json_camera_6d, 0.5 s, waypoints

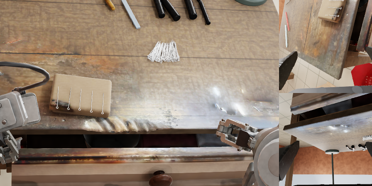R 194 66 981, 3 -10 99, -96 -28 0, 100. L -205 22 927, 5 -9 99, 26 96 7, 100. Camera 831, 17 -65 -74
{"right": {"position": [0.194, 0.066, 0.981], "rotation": [-0.277, 0.955, 0.103, -0.961, -0.278, -0.003], "gripper": 0.100}, "left": {"position": [-0.205, 0.022, 0.927], "rotation": [0.964, -0.253, -0.075, 0.259, 0.963, 0.074], "gripper": 0.100}}

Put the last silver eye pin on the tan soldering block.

{"done": true}
